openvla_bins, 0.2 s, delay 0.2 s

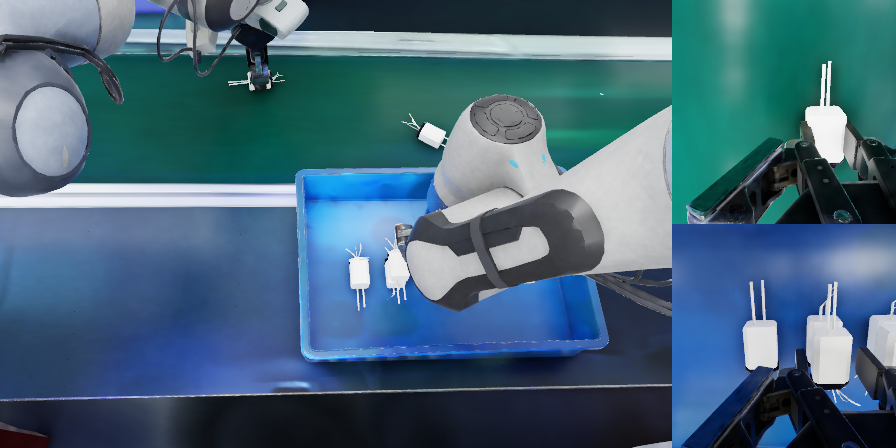R 144 52 889, -6 45 89, -100 1 -7, 43. L -135 -258 1065, -4 44 90, -17 -89 42, 26. Camera 857, 5 -45 -89

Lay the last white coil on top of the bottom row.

128 128 128 128 128 128 123 129 119 109 127 128 128 0
